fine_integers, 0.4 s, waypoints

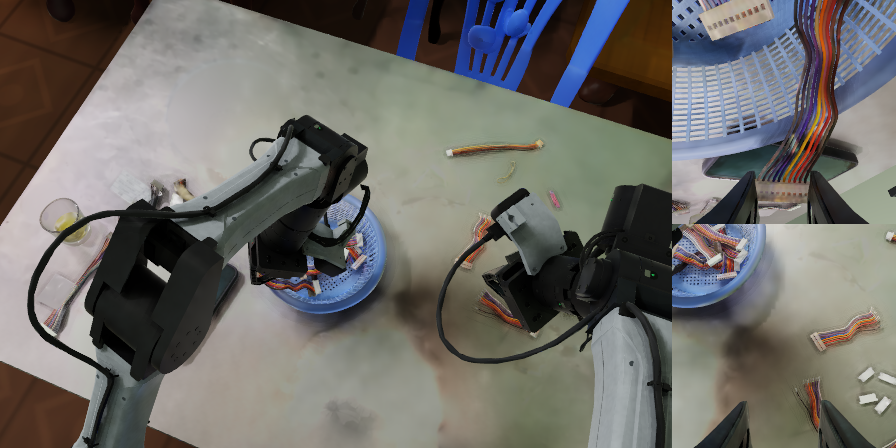R 261 -229 187, 43 38 -82, 65 -76 -2, 36. L 293 77 73, -20 41 -89, -98 -17 15, 27. Camera 0 -42 872, 42 2 -91, 4 -100 0
26149,-22856,18715,-26314,-9568,-8194,3554,29293,7728,7296,-21765,19020,6441,2684

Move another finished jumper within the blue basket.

26136,-22843,18735,-26294,-9563,-8204,3564,29892,7865,8340,-21802,18939,5771,1939
